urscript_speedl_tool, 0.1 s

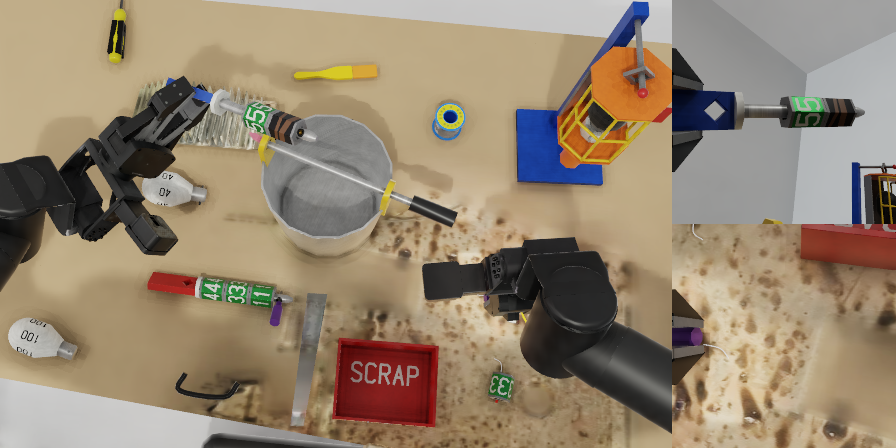R 228 1053 189, -3 100 0, -8 0 100, 14. L -178 829 398, 73 -41 54, 39 91 17, 30. Camera 1087, 0 96 27, 100 0 0

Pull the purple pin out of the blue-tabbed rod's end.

speedl(in_tool([-0.001, 0.007, 0.036, 0.00, 0.00, 0.00]), a=5) # right
rq_move(255) # right
speedl(in_tool([0.000, 0.000, 0.000, 0.00, 0.00, 0.00]), a=5) # left
rq_move(255) # left
